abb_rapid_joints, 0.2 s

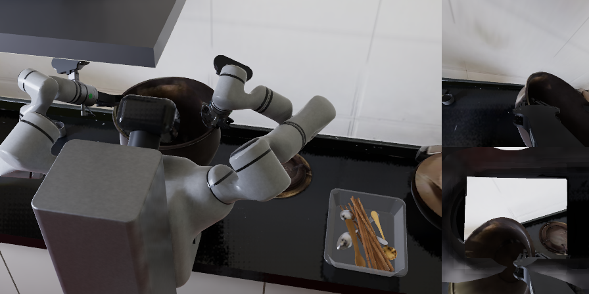R joints 64 86 -102 -126 -124 -110 276, 368 -76 262, 54 21 -82, -14 -93 -33, 18. L joints -27 -104 59 130 129 108 -211, 404 196 261, 66 -33 -67, -12 -93 34, 16. Camera -746 -289 1234, 72 13 -68, 17 -98 0
T_ROB_R: MoveAbsJ [63.5,86.3,-101.5,-126.4,-123.8,-110.5,275.7], vmax, fine, tool0;
T_ROB_R: g_MoveTo 18.2;
T_ROB_L: MoveAbsJ [-26.7,-104.4,59.4,129.8,129.5,107.8,-210.8], vmax, fine, tool0;
T_ROB_L: g_MoveTo 16.4;

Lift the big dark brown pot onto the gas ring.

T_ROB_R: MoveAbsJ [60.3,84.5,-99.6,-126.9,-122.8,-109.0,272.6], vmax, fine, tool0;
T_ROB_R: g_MoveTo 0.0;
T_ROB_L: MoveAbsJ [-28.5,-105.8,62.2,130.2,132.5,107.6,-212.7], vmax, fine, tool0;
T_ROB_L: g_MoveTo 0.0;
